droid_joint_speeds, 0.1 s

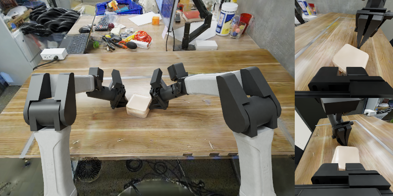R joints 19 123 85 -14 -47 -40, 430 13 32, 14 83 -55, 98 -20 -5, 0. L joints -1 128 89 -28 56 62, 467 124 12, 21 -83 -52, -97 -25 2, 0. Camera -77 18 620, 70 2 -72, -1 -100 -3

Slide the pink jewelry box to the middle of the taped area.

[-0.16, 0.21, 0.44, -0.72, -0.22, -0.60, 1.00, -0.16, -0.36, -0.65, 0.77, -0.24, -0.64, 1.00]
